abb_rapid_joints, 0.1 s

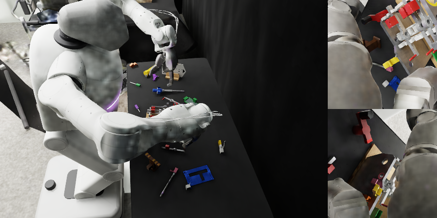R joints 123 -49 -43 90 -65 57 4, 348 -223 226, -77 -1 -63, -62 -16 76, 93, tips -62 -44 199, -62 -158 197, -24 -78 97, -5 -82 91, 16 -87 80. L joints 102 -59 -16 105 -69 39 -3, 350 154 249, -55 -13 -83, 81 -30 -49, 94, tips -58 44 198, -60 154 197, -25 77 99, -5 79 94, 14 83 85. Camera 259 -829 1058, 8 68 -73, 99 -12 0
T_ROB_R: MoveAbsJ [123.4,-49.1,-42.9,89.7,-65.3,57.0,4.3], vmax, fine, tool0;
T_ROB_R: g_MoveTo 93.0;
T_ROB_R: Set_thumb [-61.6,-44.4,198.5];
T_ROB_R: Set_index [-62.3,-157.7,197.0];
T_ROB_R: Set_middle [-24.3,-77.8,96.6];
T_ROB_R: Set_ring [-4.5,-81.7,91.4];
T_ROB_R: Set_little [16.2,-87.4,80.4];
T_ROB_L: MoveAbsJ [101.6,-58.8,-16.4,105.1,-69.2,38.7,-3.0], vmax, fine, tool0;
T_ROB_L: g_MoveTo 94.0;
T_ROB_L: Set_thumb [-58.2,43.9,198.4];
T_ROB_L: Set_index [-59.7,154.5,197.1];
T_ROB_L: Set_middle [-25.3,76.8,99.3];
T_ROB_L: Set_ring [-5.3,79.2,94.0];
T_ROB_L: Set_little [13.7,82.8,84.6];

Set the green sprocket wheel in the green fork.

T_ROB_R: MoveAbsJ [126.4,-47.6,-46.3,90.7,-63.1,56.1,2.9], vmax, fine, tool0;
